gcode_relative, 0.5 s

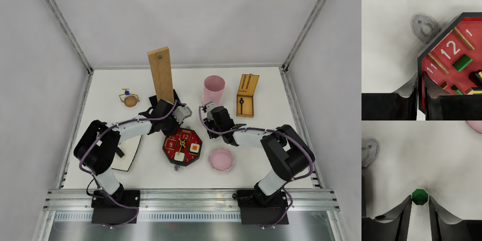R 315 -113 36, 61 34 -72, 50 -86 1, 22. L 302 61 52, 29 -50 -82, -85 -52 2, 5. Camera -160 2 970, 49 3 -87, 0 -100 -3

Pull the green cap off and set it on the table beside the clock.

T1 G91 G1 X0.4 Y0.0 Z0.4 A0.0 B-0.2 C0.1 S0.0
T2 G91 G1 X0.0 Y0.0 Z0.0 A0.0 B0.0 C0.0 S0.0
